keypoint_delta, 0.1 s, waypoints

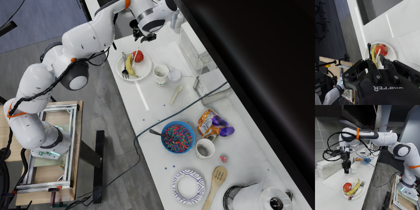R -115 868 834, -49 84 23, 87 49 6, 33. Camera 1067, -1 90 44, 100 1 0

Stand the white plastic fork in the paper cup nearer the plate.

R507506502502500501493497500
